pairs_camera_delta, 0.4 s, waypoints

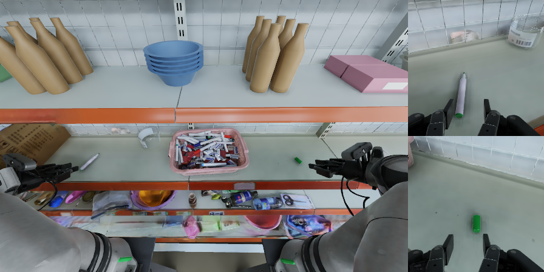R 498 127 651, -36 1 93, 89 -30 34, 45. L -588 140 647, 33 -14 93, 92 26 -29, 45. Camera 622, -1 -70 -71

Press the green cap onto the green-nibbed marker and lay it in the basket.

R: position x=+8 y=+5 z=+5 rotation rx=-1.3 ry=+3.3 rz=-0.7 grip=+1 | L: position x=-12 y=-2 z=+13 rotation rx=+0.5 ry=-0.6 rz=+0.1 grip=-1
